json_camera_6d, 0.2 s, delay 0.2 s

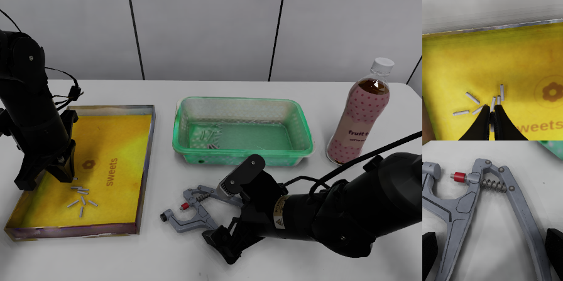R 31 129 490, -54 21 82, 65 -51 56, 98. L -254 58 497, -1 74 67, 5 -67 74, 3. Camera 445, 1 -73 -68
{"right": {"position": [0.031, 0.129, 0.490], "rotation": [-0.536, -0.833, -0.136, 0.652, -0.511, 0.560], "gripper": 0.098}, "left": {"position": [-0.254, 0.058, 0.497], "rotation": [-0.999, -0.043, 0.026, 0.048, -0.674, 0.737], "gripper": 0.003}}

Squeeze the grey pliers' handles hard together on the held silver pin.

{"right": {"position": [0.031, 0.129, 0.490], "rotation": [-0.537, -0.833, -0.137, 0.652, -0.512, 0.559], "gripper": 0.099}, "left": {"position": [-0.253, 0.055, 0.492], "rotation": [-0.998, -0.054, 0.036, 0.063, -0.677, 0.733], "gripper": 0.000}}
